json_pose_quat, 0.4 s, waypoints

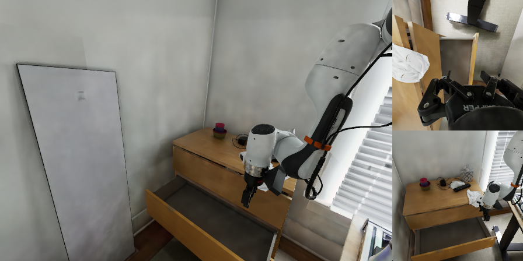R 416 63 3, 4 -17 -98, -25 95 -18, 88. Camera 167 599 497, 72 -60 -35, -62 -78 7
{"arm": {"position": [0.416, 0.063, 0.003], "rotation": [0.010, -0.127, 0.988, -0.088], "gripper": 0.088}}

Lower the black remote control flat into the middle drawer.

{"arm": {"position": [0.426, 0.037, 0.109], "rotation": [0.008, -0.133, 0.987, -0.086]}}
